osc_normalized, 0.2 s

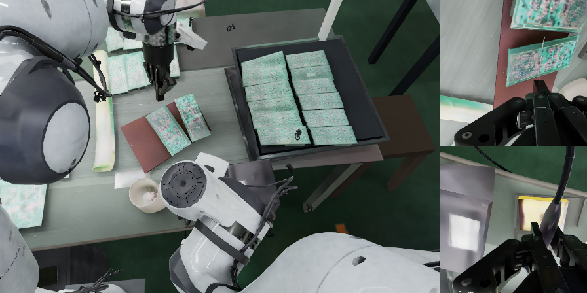R 221 32 103, 16 -7 -98, -27 96 -11, 16. L 529 141 154, -32 13 -94, -81 -56 20, 0. Camera 16 18 850, 44 -4 -90, -9 -100 0

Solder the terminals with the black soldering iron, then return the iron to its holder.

[0.013, 0.001, -0.008, 0.000, 0.000, 0.000, 1.00, 0.000, 0.000, 0.000, 0.000, 0.000, 0.000, 0.99]
